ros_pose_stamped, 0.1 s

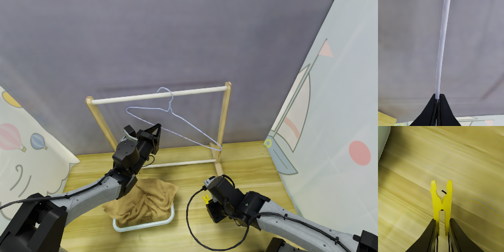R 186 -127 85, 33 33 -88, 47 -87 -15, 14. L 438 55 261, 89 -45 0, -2 -4 100, 3. Camera -46 -44 839, 64 -3 -77, -8 -100 -3
right_pose: {position: {x: 0.1858, y: -0.1273, z: 0.0850}, orientation: {x: -0.945, y: -0.221, z: -0.206, w: 0.126}}
right_gripper: {position: 0.0137}
left_pose: {position: {x: 0.4377, y: 0.0548, z: 0.2610}, orientation: {x: 0.610, y: 0.356, z: 0.386, w: 0.593}}
left_gripper: {position: 0.0031}

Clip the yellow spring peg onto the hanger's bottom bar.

right_pose: {position: {x: 0.2098, y: -0.1014, z: 0.1121}, orientation: {x: -0.939, y: -0.148, z: -0.243, w: 0.191}}
right_gripper: {position: 0.0000}
left_gripper: {position: 0.0000}
